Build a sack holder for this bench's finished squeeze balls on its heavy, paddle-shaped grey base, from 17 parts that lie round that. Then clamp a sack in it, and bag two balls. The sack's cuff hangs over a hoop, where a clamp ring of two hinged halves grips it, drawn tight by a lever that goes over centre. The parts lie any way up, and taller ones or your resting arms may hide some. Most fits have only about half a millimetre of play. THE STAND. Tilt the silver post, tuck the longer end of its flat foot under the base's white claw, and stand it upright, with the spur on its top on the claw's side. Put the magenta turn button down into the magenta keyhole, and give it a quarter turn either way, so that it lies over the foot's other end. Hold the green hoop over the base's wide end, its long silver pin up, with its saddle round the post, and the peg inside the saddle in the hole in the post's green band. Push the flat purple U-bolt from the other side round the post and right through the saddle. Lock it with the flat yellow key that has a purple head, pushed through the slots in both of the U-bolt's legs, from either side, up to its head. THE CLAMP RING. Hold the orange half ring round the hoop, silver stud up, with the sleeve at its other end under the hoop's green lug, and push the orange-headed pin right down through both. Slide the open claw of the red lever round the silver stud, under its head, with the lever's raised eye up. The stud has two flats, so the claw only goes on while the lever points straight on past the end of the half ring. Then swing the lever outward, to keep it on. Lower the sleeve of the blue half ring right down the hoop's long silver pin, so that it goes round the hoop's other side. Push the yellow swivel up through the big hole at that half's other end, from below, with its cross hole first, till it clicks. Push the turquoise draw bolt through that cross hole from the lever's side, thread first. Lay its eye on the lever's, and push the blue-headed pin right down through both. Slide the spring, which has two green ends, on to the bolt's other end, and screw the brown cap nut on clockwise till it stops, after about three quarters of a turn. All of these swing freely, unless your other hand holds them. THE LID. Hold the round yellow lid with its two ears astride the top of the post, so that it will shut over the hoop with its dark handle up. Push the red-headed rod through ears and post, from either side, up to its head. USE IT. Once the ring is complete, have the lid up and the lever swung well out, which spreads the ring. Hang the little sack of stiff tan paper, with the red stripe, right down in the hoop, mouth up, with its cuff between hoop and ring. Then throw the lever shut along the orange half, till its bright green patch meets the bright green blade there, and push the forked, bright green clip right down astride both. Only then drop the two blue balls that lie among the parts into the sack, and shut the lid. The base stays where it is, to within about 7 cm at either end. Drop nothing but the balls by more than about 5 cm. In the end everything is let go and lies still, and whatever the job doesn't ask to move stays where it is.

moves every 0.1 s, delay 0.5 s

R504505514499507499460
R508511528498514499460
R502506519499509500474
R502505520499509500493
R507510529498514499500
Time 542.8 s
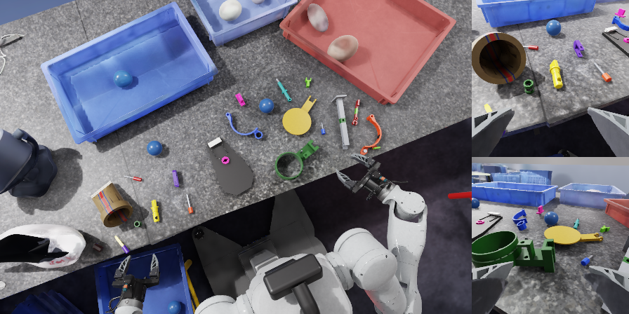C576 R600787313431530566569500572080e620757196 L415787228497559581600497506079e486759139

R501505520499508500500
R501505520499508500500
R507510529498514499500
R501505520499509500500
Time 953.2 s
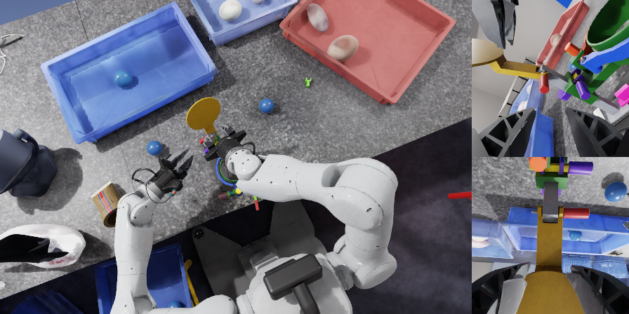C576 R478743330451557566418498442044e560650266 L457765317559523577526585455031e425743187

R510502497494498506500e523503511 L492505491500496508500
R513504498493499506500 L491506490499495509500
R512505497493500506500 L492505490499496508500
R512506497493500506500 L492505490500496508500
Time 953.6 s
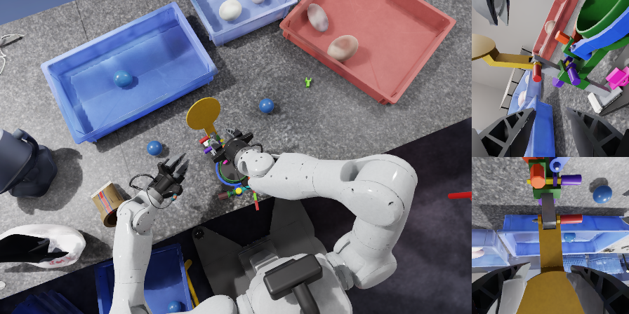C576 R482743327447558561420488442044e569649268 L454766313552529580519588456031e424739181

R512505497493499506500 L491506490500495508500
R512506497493499506500 L492506489499495508500
R512506496493499506500 L493505489500496508500
R512506496493499506500 L493505490500496509500
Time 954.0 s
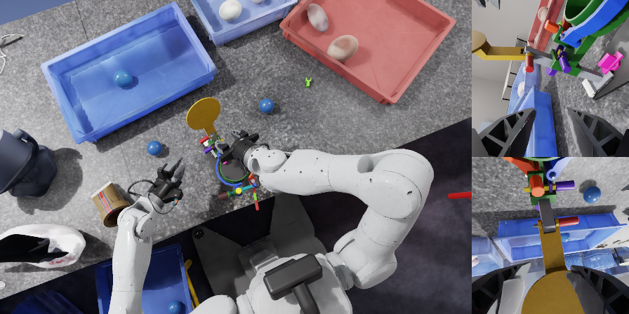C576 R486743326441558556422477441044e576650271 L450768310544535583513589456031e423735177

R512506497493499506500 L492506489499496509500
R512506497493499506500 L492505489500496508500
R512505497493499505500 L492506490500496508500
R512505496493499505500 L493508489499496508500
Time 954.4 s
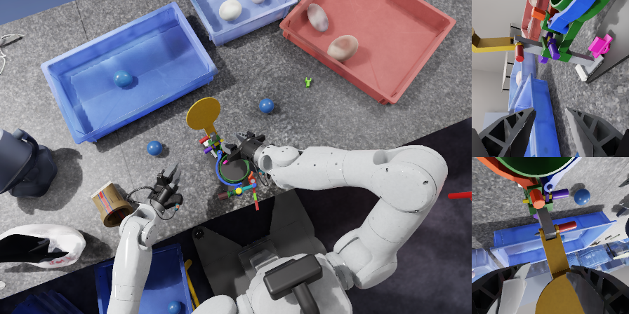C576 R491745325434557548427463443044e586652275 L446770306532540586504590457031e422728171

R512504497493499506500e525513505 L492507489499495508500
R512504497493499507500e525514505 L492506489499495509500
R511505497493499507500 L493506489499496508500
R512506496493499506500 L493506489500496508500
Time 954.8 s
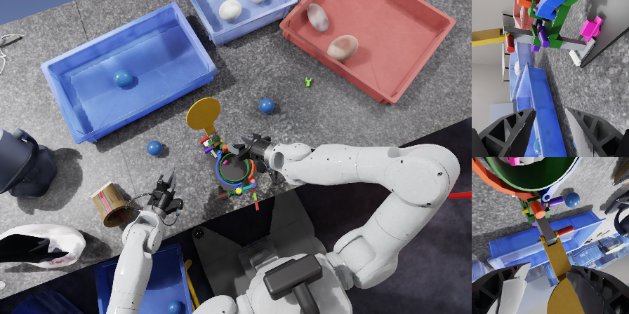C576 R495747324428556541431452446044e595656277 L442772302522543588496590457031e422722168

R512506497493499506500 L492506489500496509500
R512505497493499506500 L492507489499496508500
R511504498493500505500 L492506490499496508500
R511504499493500506500 L492506489500496508500
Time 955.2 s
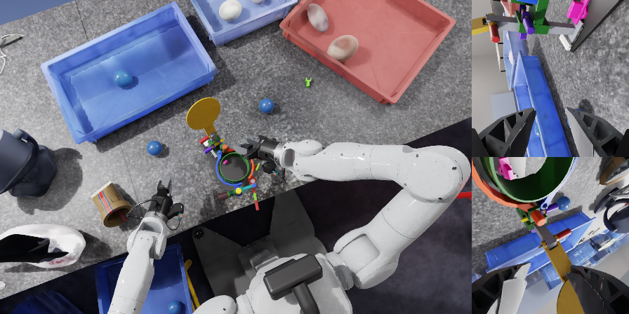C576 R499748322423553535437442449044e603660278 L439774298511546588489589456031e422717166

R511503499494499507500 L493506489500496508500
R512504499493499506500 L492507488499495508500
R512504499493499505500 L493505489499496508500
R511504499494500506500 L493506489499496508500
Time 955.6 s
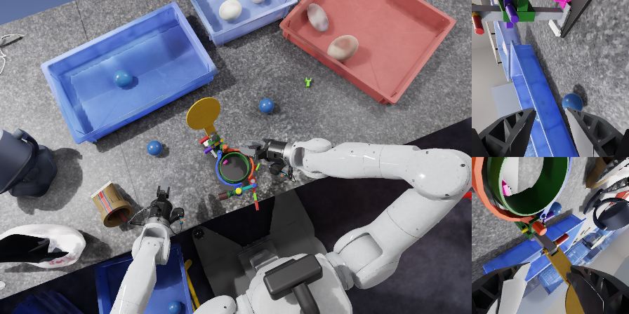C576 R503750320418549528443432454044e610664279 L435776294500546589481587454031e422713164

R511503499494500507500 L492506489500495508500
R512505498493499506500 L492507489500495508500
R512505499493499505500 L493507489499496508500
R511505499493499506500 L493506489499496508500
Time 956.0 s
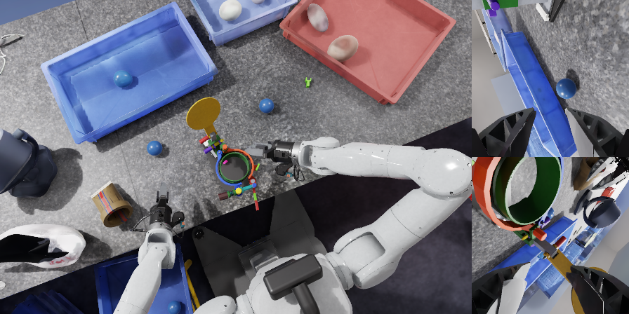C576 R508752319412544521452422461044e617670279 L431778289487546588472583453031e422710164

R511505499493499506500e513516499 L492505489500496508500
R512506499493500506500 L492506489500496507500
R511504499494500506500 L493507490499495507500
R512505498494499506500 L493506490499495508500
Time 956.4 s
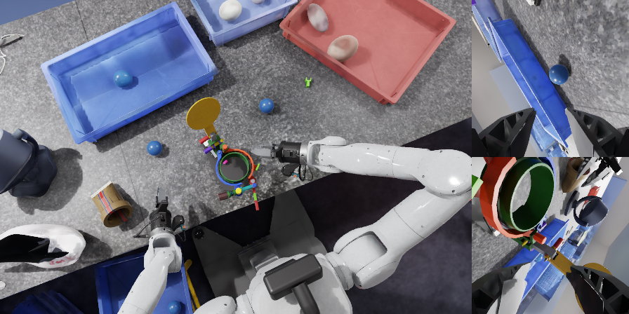C576 R512753318408537516460414468044e622675279 L427780285475543587465579450031e422710164

R512505498493499506500 L493506489500496508500
R512506498493500506500 L492507488500496508500
R511505498493499506500 L492507489499495507500
R511506498493499506500 L492506489499495507500
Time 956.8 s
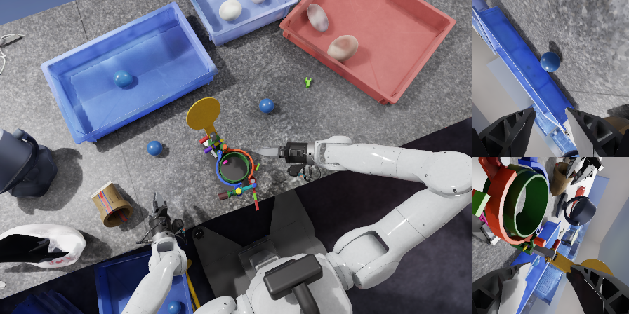C576 R517754316405530511469408476044e626680278 L423781280464540584459574447031e422711164

R512506499493499506500 L492505490500495508500
R512506498493499506500 L491507489500495508500
R511506499494500505500 L492507489500496507500
R511506498493499505500 L491507489500496508500
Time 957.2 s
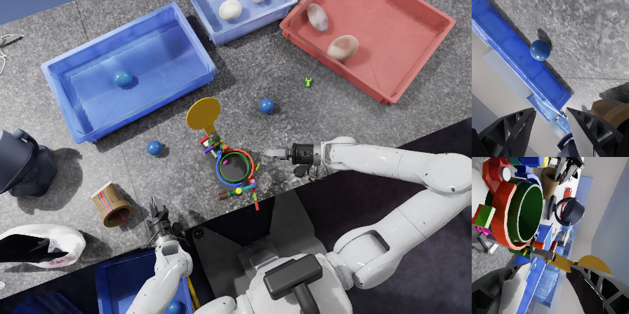C576 R521756315403522507477404483044e629684278 L420783277456536582454570445031e422714164

R511505497493499506500 L491507489499495508500
R511505498494499506500 L491507488499495508500
R511505498494499506500 L492505489500495507500
R506504500496500503500 L495505493500497504500
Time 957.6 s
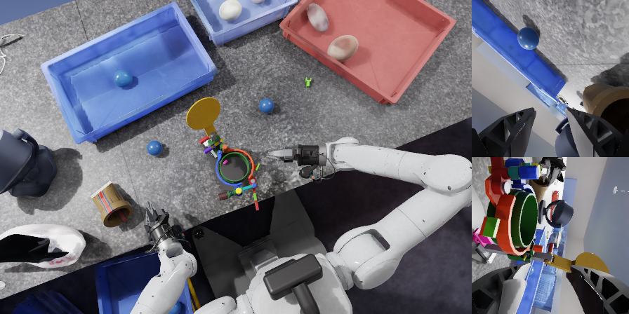C576 R525758314401513503487401493044e631690279 L416785272446529579450563441031e423719164

R502503500 L496504495500498504500
L494502494500497506500
L493505492500496505500
L494504493500497504500
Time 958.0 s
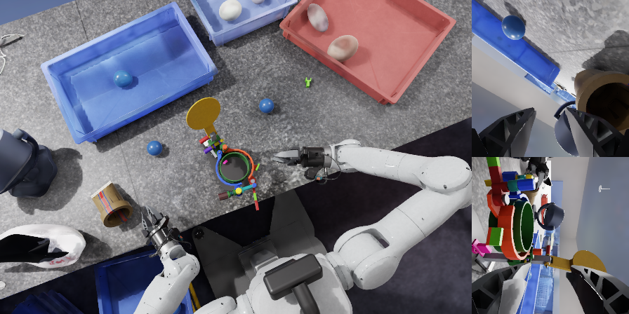C576 R529759313400505500495400502044e632694279 L413786268438523575446557438031e424723163

L494503493500497504500
L495502494501497504500
L496503495500498503500
L495503497500498503500
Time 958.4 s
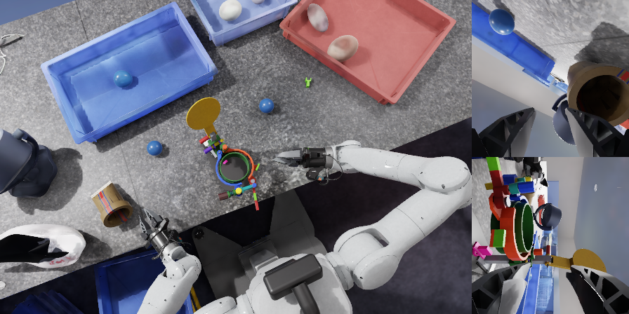C576 R530760312400503500497400504044e633696279 L411787266434519572445553436031e425727163

L495501499500499503500e507510494
L495502500500499502500e508510493
L495501498500498502500
L495501499
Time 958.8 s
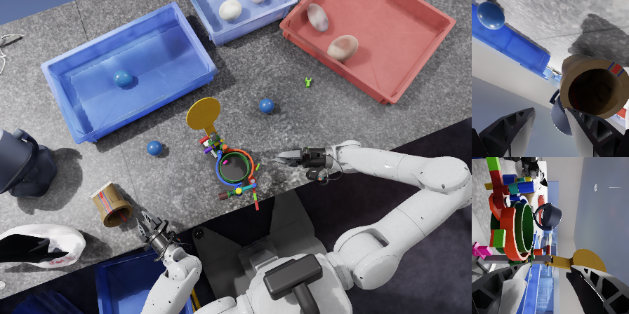C576 R530760312400503500497400504044e633696279 L409789263430515570444550433031e427732161

L496502500500499502500
L495501500e510512493
L496501500501499502500e511513491
L494502497501498502500
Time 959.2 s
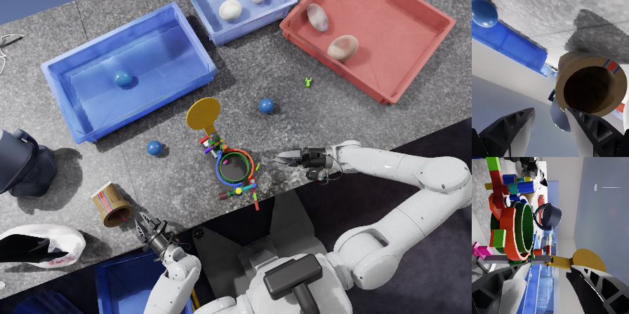C576 R530760312400503500497400504044e633696279 L407789263428512568444548432031e429735159

L495502498500498502500
L495501499500499503500
L496500500e512512491
L496500500500499502500e515514490
